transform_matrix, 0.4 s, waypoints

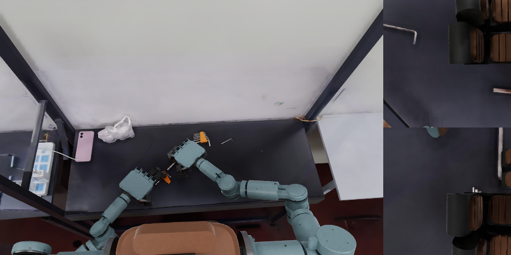R 413 -14 32, -25 -13 -96, -92 -27 28, 76, tips -75 -64 115, -94 -151 119, -70 -164 116, -14 -82 62, 6 -92 54. L 312 124 22, -17 4 -98, 95 -26 -18, 118, tips -80 58 118, -106 189 104, -82 202 100, -12 82 61, 8 92 53. Camera -28 -20 1284, 45 -3 -89, -5 -100 1
right matrix: 0.294 -0.921 -0.255 0.413 -0.954 -0.269 -0.129 -0.014 0.050 0.281 -0.958 0.032; gripper: 0.076; thumb: -0.075 -0.064 0.115; index: -0.094 -0.151 0.119; middle: -0.070 -0.164 0.116; ring: -0.014 -0.082 0.062; little: 0.006 -0.092 0.054
left matrix: 0.258 0.950 -0.174 0.312 0.966 -0.256 0.035 0.124 -0.011 -0.177 -0.984 0.022; gripper: 0.118; thumb: -0.080 0.058 0.118; index: -0.106 0.189 0.104; middle: -0.082 0.202 0.100; ring: -0.012 0.082 0.061; little: 0.008 0.092 0.053

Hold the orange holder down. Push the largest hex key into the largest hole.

right matrix: 0.292 -0.921 -0.256 0.413 -0.955 -0.266 -0.131 -0.014 0.053 0.283 -0.958 0.032; gripper: 0.077; thumb: -0.075 -0.065 0.115; index: -0.094 -0.152 0.119; middle: -0.071 -0.165 0.115; little: 0.006 -0.092 0.053
left matrix: 0.246 0.952 -0.180 0.312 0.969 -0.242 0.041 0.122 -0.004 -0.185 -0.983 0.021; gripper: 0.117; index: -0.105 0.188 0.105; middle: -0.082 0.203 0.099
